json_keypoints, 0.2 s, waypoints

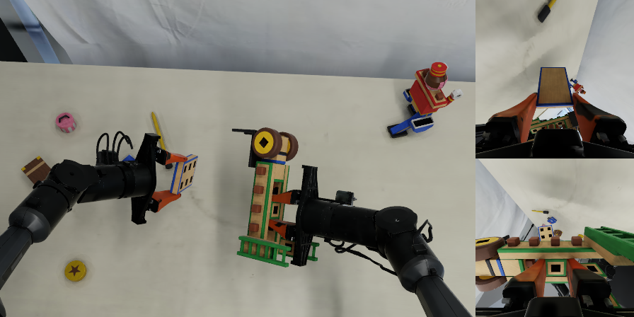R 284 -84 218, 32 82 -48, -89 9 -44, 31. L 353 93 188, 41 -64 -65, 75 -16 64, 64. Camera -17 -42 989, 46 2 -89, 4 -100 0
{"right": {"points": [245.8, -181.7, 275.6, 306.7, -85.9, 228.9, 261.1, -81.5, 206.4]}, "left": {"points": [303.4, 169.3, 265.9, 384.4, 85.8, 214.9, 321.5, 99.5, 161.2]}}

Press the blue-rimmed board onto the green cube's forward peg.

{"right": {"points": [245.3, -174.0, 274.9, 289.4, -74.0, 224.4, 271.3, -72.3, 216.1]}, "left": {"points": [294.8, 135.9, 264.9, 346.1, 39.7, 210.5, 310.7, 43.6, 187.0]}}
